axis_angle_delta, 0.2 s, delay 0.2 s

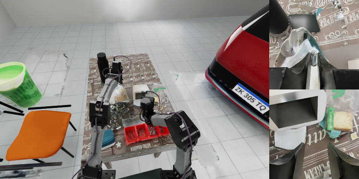R 471 -78 85, 93 -13 -33, -13 -99 2, 41. L 653 150 173, 84 1 -54, 2 -100 2, 11. Camera -92 46 867, 66 -3 -75, 0 -100 3

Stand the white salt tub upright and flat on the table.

right position: 0.7 0.2 0.1; rotation: 0.18 -0.39 -0.90 2.6; gripper: 4.1
left position: 0.0 0.0 0.0; rotation: 0.02 0.18 0.98 0.1; gripper: 0.0
